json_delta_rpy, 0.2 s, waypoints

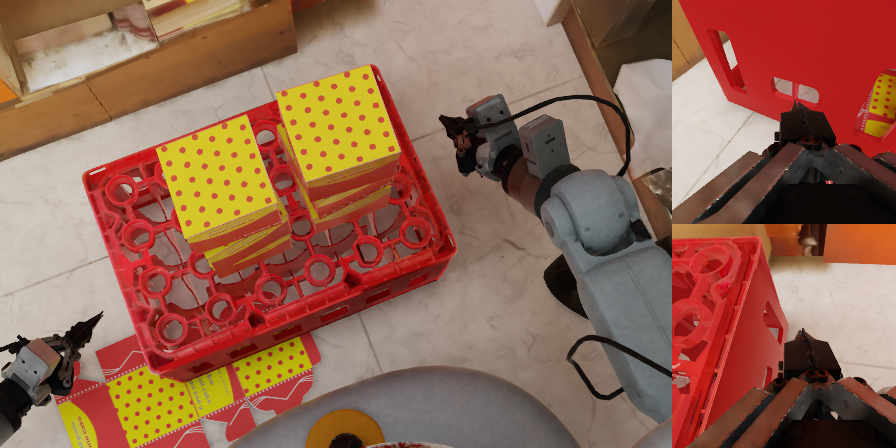R 467 -285 204, 73 22 -65, 17 -98 -13, 0. L 395 254 130, 46 -76 -46, -87 -49 -7, 0. Camera 145 -1 1365, 20 -8 -98, -36 -93 0

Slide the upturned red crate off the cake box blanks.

{"right": {"position": {"x": 4.2, "y": 1.8, "z": -4.8}, "rotation": {"roll": 0.2, "pitch": 0.1, "yaw": 0.0}}, "left": {"position": {"x": 2.1, "y": -1.4, "z": -7.8}, "rotation": {"roll": 0.0, "pitch": 0.0, "yaw": -0.5}}}
